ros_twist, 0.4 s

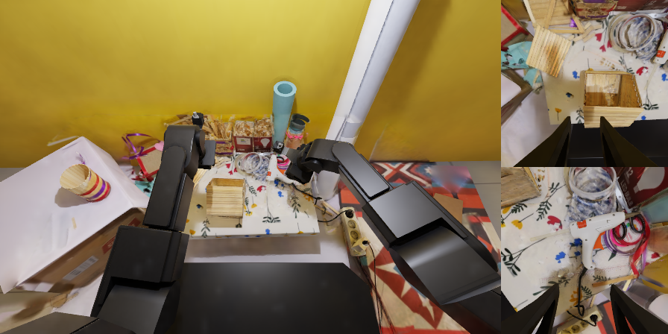R 571 -102 142, 26 23 -94, 88 -45 14, 53. L 543 173 235, 23 0 -97, -3 -100 0, 30. Base. Camera 217 28 777, 50 1 -87, 0 -100 -1

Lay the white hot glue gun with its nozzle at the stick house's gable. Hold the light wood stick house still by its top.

right_twist: {linear: {x: 0.000, y: 0.000, z: 0.000}, angular: {x: 0.00, y: 0.00, z: 0.00}}
right_gripper: {position: 0.052}
left_twist: {linear: {x: 0.000, y: 0.000, z: 0.000}, angular: {x: 0.00, y: 0.00, z: 0.00}}
left_gripper: {position: 0.029}
cmd_vel: {linear: {x: 0.045, y: 0.005}, angular: {z: 0.000}}
